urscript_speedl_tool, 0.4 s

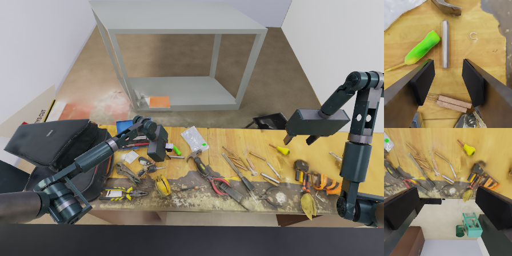R 412 577 351, -1 100 -1, 100 1 2, 80. L -97 843 423, 34 94 -2, -6 0 -100, 37. Base. Camera 889, 2 82 57, 100 -3 0

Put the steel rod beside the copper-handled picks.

speedl(in_tool([0.000, 0.000, 0.000, 0.00, 0.00, 0.00]), a=5) # right
rq_move(0) # right
speedl(in_tool([0.015, -0.007, 0.049, 0.00, 0.02, 0.01]), a=5) # left
rq_move(144) # left
set_base([0.000, 0.000, 0.000])
